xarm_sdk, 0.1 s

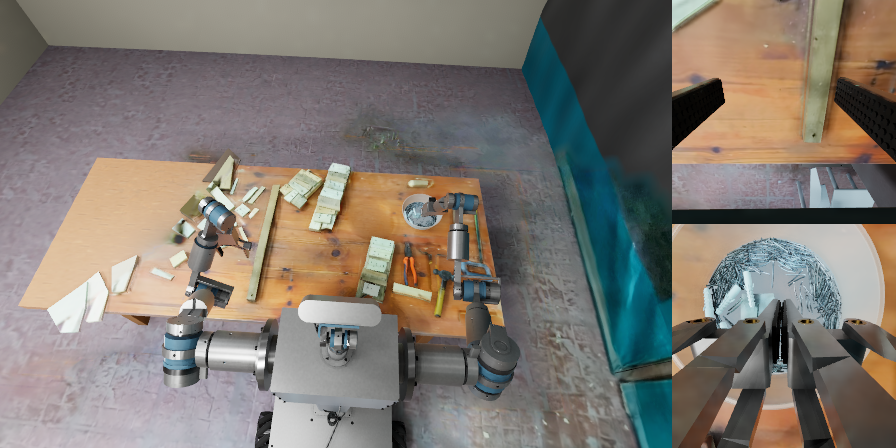R 714 -359 40, 42 1 -91, 3 -100 0, 1. L 412 412 136, 1 0 -100, 1 -100 0, 93. Camera -159 -1 1385, 51 2 -86, 6 -100 1
right.set_servo_cartesian([713.7, -359.5, 39.9, -180.0, -24.6, 1.7])
right.set_gripper_position(11)
left.set_servo_cartesian([412.0, 412.1, 135.9, -179.9, -0.8, 0.7])
left.set_gripper_position(843)

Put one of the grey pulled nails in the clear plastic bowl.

right.set_servo_cartesian([712.9, -359.4, 37.9, -179.9, -24.1, 1.7])
right.set_gripper_position(143)
left.set_servo_cartesian([414.1, 413.0, 137.0, -179.9, -0.9, 0.7])
